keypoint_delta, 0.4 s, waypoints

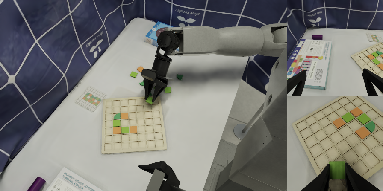R 25 701 477, -30 70 -65, -87 9 49, 24. L -20 582 140, -84 37 40, 42 -2 91, 89. Camera 757, 0 82 57, 100 0 0

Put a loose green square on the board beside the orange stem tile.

R440497461547501499549499472 L499500496499499500500497500
